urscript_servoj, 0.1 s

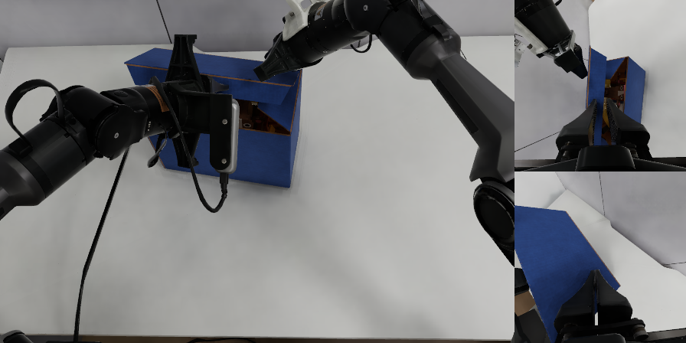R joints 26 113 -105 23 55 -25, 427 -10 256, 27 53 -80, 72 -67 -20, 0. L joints -33 84 -65 -5 28 73, 349 66 277, 56 -45 -70, -76 5 -65, 17. Camera -11 -21 851, 40 5 -92, 1 -100 -5
servoj([0.4568, 1.9779, -1.8269, 0.3982, 0.9666, -0.4314]) # right
rq_move(255) # right
servoj([-0.5814, 1.4641, -1.1280, -0.0847, 0.4871, 1.2802]) # left
rq_move(212) # left

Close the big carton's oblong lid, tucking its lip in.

servoj([0.4311, 2.1238, -2.0079, 0.4407, 1.0206, -0.2931]) # right
servoj([-0.5755, 1.4765, -1.1131, -0.0924, 0.4854, 1.2817]) # left
rq_move(213) # left
